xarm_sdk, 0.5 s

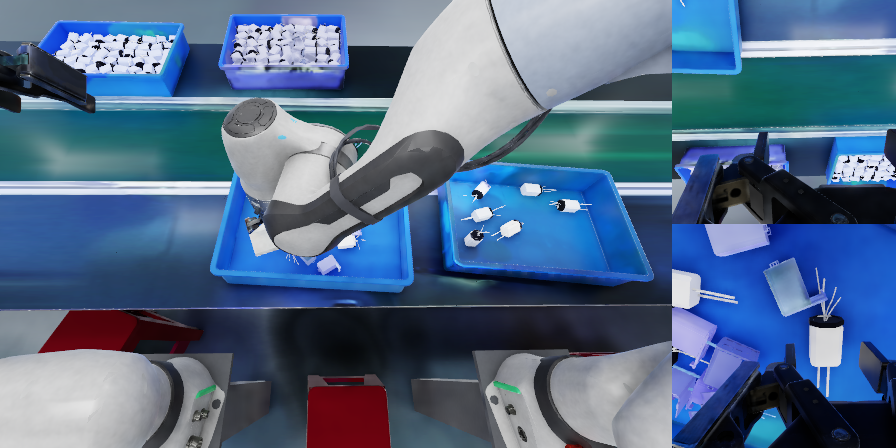R 320 149 56, 1 0 -100, -35 94 0, 53. L 344 399 387, 44 2 -90, -1 100 2, 88. Camera 35 52 655, 46 -2 -89, -1 -100 2
right.set_servo_cartesian([320.3, 148.9, 55.5, -179.8, 0.6, -159.6])
right.set_gripper_position(508)
left.set_servo_cartesian([343.9, 399.4, 386.7, 178.9, 26.1, -179.9])
left.set_gripper_position(847)

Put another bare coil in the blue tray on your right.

right.set_servo_cartesian([319.7, 153.2, 45.1, -180.3, -0.1, -159.8])
right.set_gripper_position(506)
left.set_gripper_position(848)
